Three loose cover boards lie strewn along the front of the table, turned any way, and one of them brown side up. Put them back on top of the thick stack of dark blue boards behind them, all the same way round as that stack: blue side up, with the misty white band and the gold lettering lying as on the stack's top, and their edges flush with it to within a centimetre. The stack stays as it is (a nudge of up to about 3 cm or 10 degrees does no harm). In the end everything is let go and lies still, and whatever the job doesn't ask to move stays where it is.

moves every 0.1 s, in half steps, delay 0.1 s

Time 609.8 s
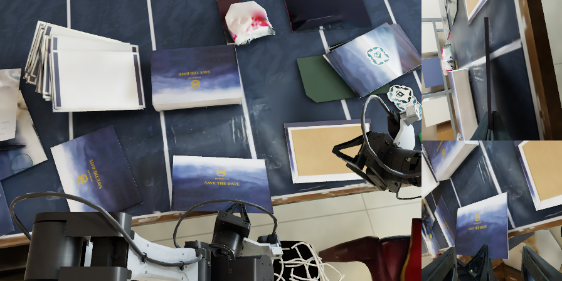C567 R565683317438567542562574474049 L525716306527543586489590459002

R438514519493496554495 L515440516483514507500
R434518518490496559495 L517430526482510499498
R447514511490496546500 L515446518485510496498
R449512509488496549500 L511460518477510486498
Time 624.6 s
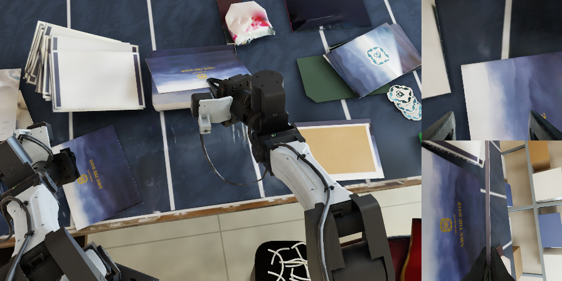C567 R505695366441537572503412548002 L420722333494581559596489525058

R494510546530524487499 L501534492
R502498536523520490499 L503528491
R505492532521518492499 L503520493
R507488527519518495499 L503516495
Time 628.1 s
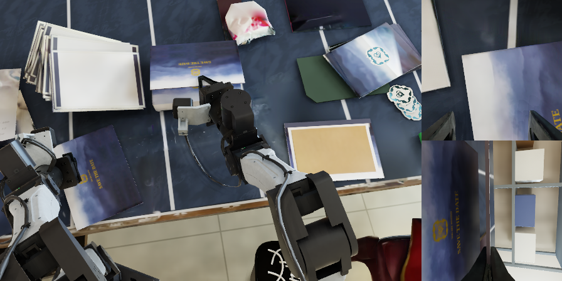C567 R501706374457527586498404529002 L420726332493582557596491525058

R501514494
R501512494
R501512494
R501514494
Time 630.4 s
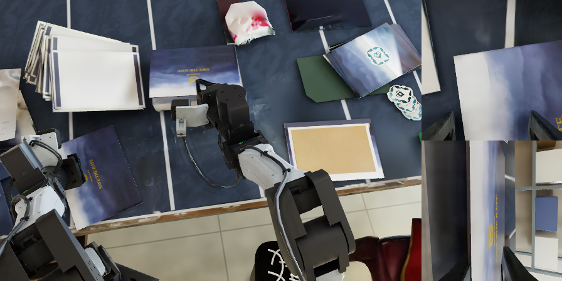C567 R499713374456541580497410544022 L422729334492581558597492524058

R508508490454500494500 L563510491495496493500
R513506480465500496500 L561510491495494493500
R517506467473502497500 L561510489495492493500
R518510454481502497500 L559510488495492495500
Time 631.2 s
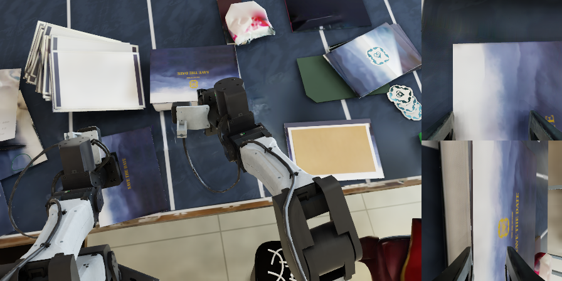C567 R501717366457558569496422563027 L444729335495580559598492520058

R523420459 L553510489493488495500
R548410471502502500508 L547510488493488495500
R572420481502502500508 L539510489493488495500
R587444485 L535510490493490495500
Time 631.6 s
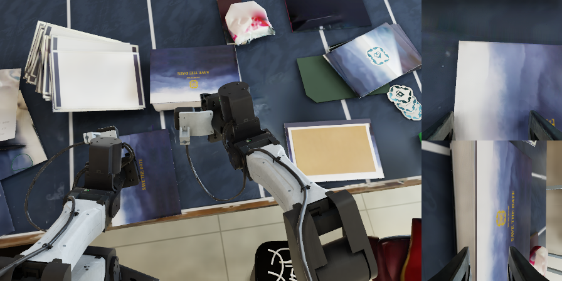C567 R503709361457558569496422563033 L453729335494580560597492521059

R601466483497502494507 L537510490493492495500
R595472475497500494507 L539510489493494493500
R588466470499496494500 L541510489493496493500
R557462476500494498500 L529510489491496493500
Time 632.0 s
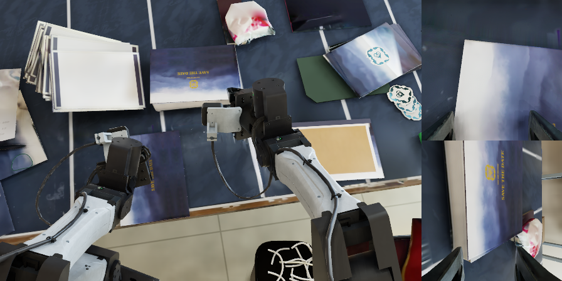C567 R519705360460559570498423564041 L458729335492580560597492523059

R558460474502494498505 L531510489491496495500
R564462469502496498505 L533510490491496495500
R576464460 L543510489491498495500
R560464469 L529510489491498495500
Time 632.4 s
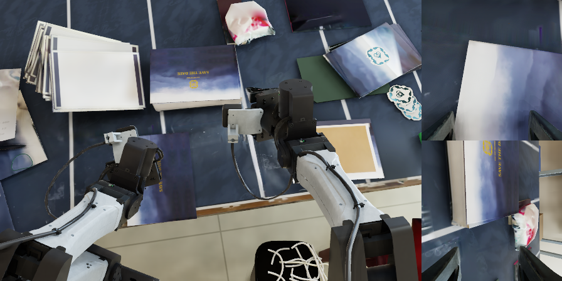C567 R529702358461559571498422563046 L463729336492580560597492524059

R559464467 L537510490491498495500
R558468461 L545510490491498495500
R540476463498494498500 L561510489491500495500
R526478473 L563510489491498493500
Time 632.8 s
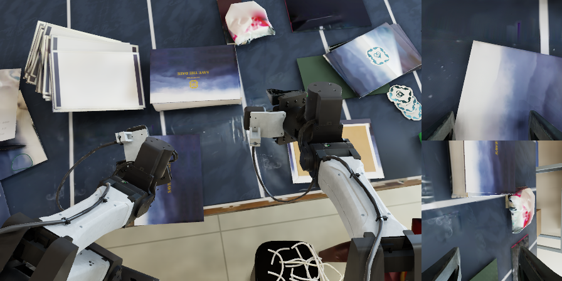C567 R539699355461558572499422562046 L469729336492580560597492524059

R505482481 L561510489491496493500
R497486480498494498500 L561510489491496493500
R497488482 L561510489491496495500
R499486482 L561510489491496495500
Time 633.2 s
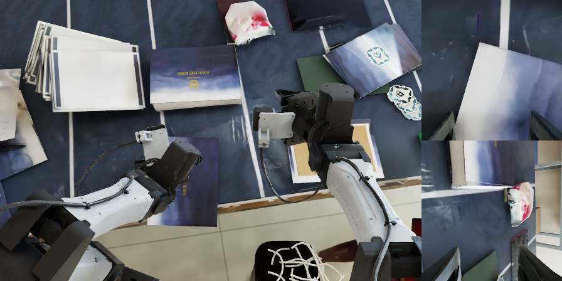C567 R542698354461558572499422562046 L479729336493580560597491523059

R500486486 L545510490491496495500
R500490490 L531510489491496495500
R501498496 L504504489491498495500
R502504498 L490498488491500497500
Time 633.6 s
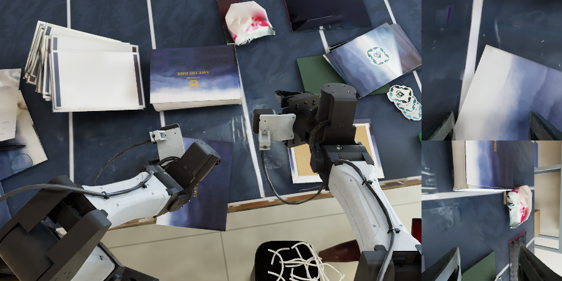C567 R541696353460558571497422562046 L485729336492580560596491525059

R502504500 L486482488491500497500
L483472487493502497500
L484466493
L487468496
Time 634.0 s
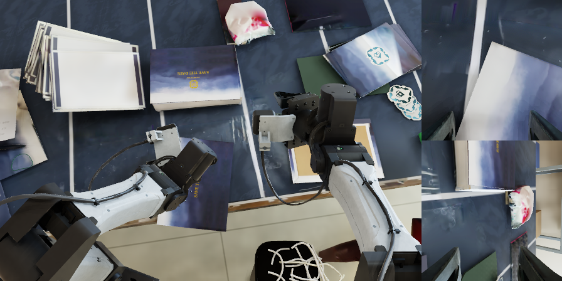C567 R541696352460559571497422563046 L484727335495582557596489525059

L489472498
L494472501
L497468505
L499464508
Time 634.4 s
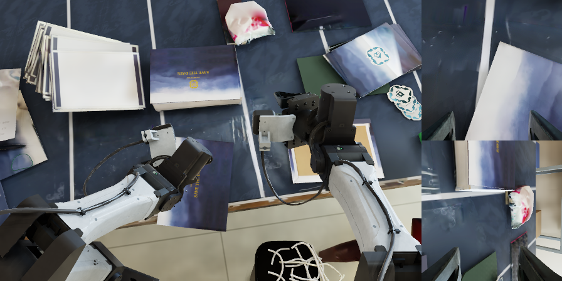C567 R541696352460559571497422563046 L482725333494583556596490525059

L499462508
L501466508
L502472510
L501478508
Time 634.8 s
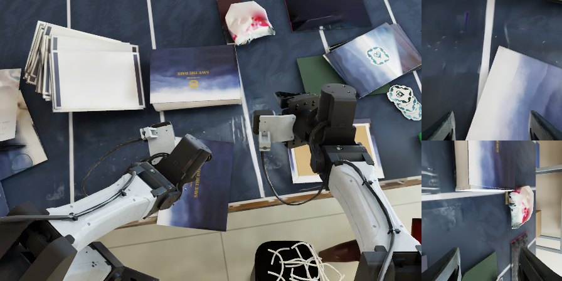C567 R541696352460559571497422563046 L482722333494583556596490525059

L502480510
L504480510
L504478511
L504482510
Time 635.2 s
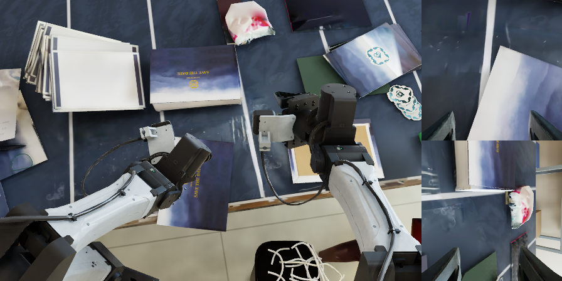C567 R541696352460559571497422563046 L482722333494583556597491524059

L501488506
hold
hold
hold
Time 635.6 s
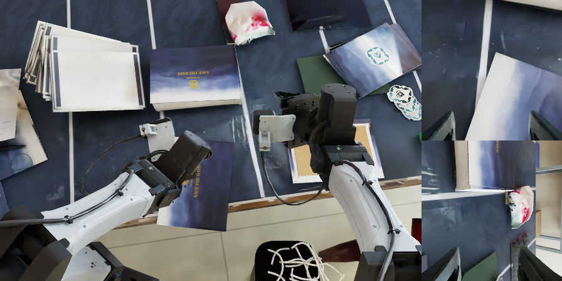C567 R541696352460559571497422563046 L482720334495582557596490524059

hold
L501506496500508500500
L502512489500518502500
L502522479500534502500
L501536471500544502500
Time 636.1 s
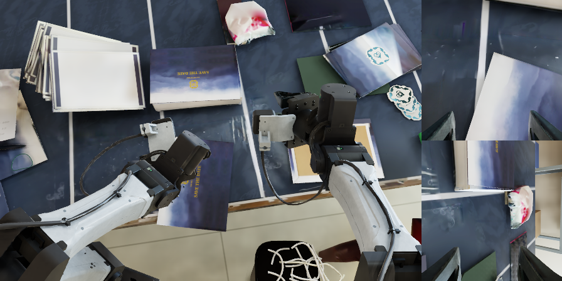C567 R541696352460558571497422563046 L482720334497582557598490520059

R490512477496506499500 L503540471500550500500
R480524455489512498500 L512534476502552500500
R472532430487516494500 L518524485502540498500
R468520422490516492500 L519518493504528497500
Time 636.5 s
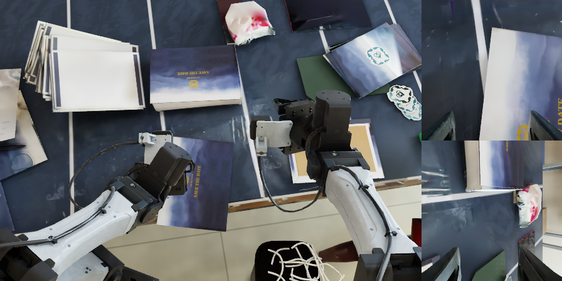C567 R540701348463562569498425566046 L481725329507583555600492500059

R475512423494518489500 L516516497503516495500
R489504449498516490500 L510516498501510496500
R493510448498514488500 L506520497
R494516440500512486500 L504524497
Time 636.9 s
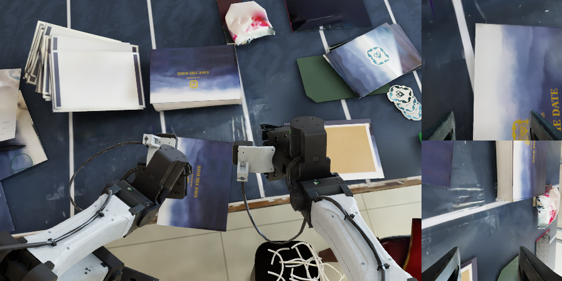C567 R534704336469567568498428570046 L484726329513582556599491491059

R487522423499508482500 L503532495
R490510443500506486500 L501528496
R493504448504506487500 L504522497
R494510440504508487500 L504516499
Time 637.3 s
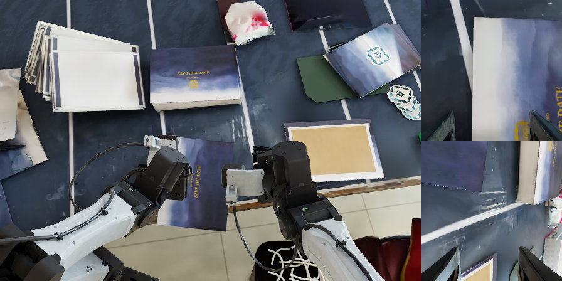C567 R531707326475570567494430571046 L484728329513583555599491490059

R488522419501506484500 L504518497
R490512441502504487500 L501520494
R493510446505508491500 L505518493
R494514440503510493500 L509516492
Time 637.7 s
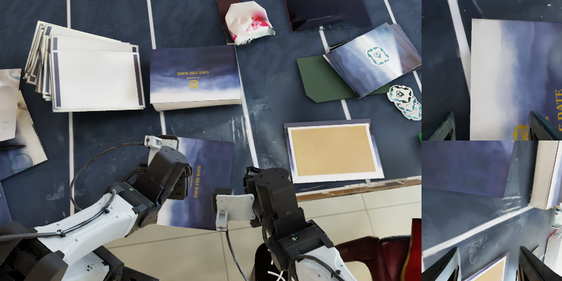C567 R528710315479571568490430570046 L484729329514582555599490490059

R488524421503510493500 L512514490
R492512443503510495500 L511512492
R495514446506514501500 L520512488
R494518444507518505500 L526512487
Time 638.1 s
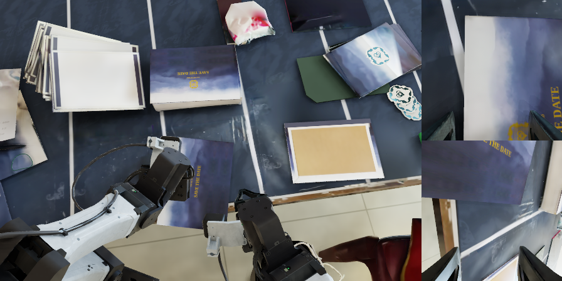C567 R524713303481571568488429570046 L485729329514582555599490489059

R491524435505518507500 L534512484
R485524436508524513500 L542512483
R484520444511530518500 L549512479497494496500
R485526450514534520500 L555512476497494496500
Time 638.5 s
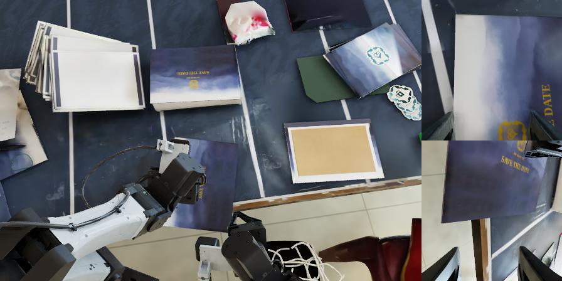C567 R520718292482569570493428570046 L491729327514582556599491487059

R489528457518540521500 L552512475496494499500
R491532471525540514500 L547512476496492499500
R494534479530538507500 L543512476496492501500
R501528492536534500500 L522510484498492500500
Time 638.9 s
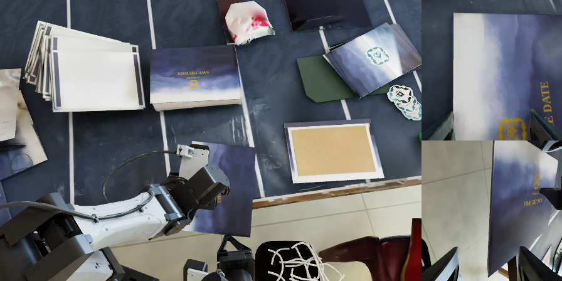C567 R515726282486565575503425566046 L502729324516582556599490486059

R504520501542530495500 L503508491498492500500
R507510507539522491500 L478498500498492502500
R508502509537518490500 L468490502498494502500
R502486512530512497500 L466464504498494502500
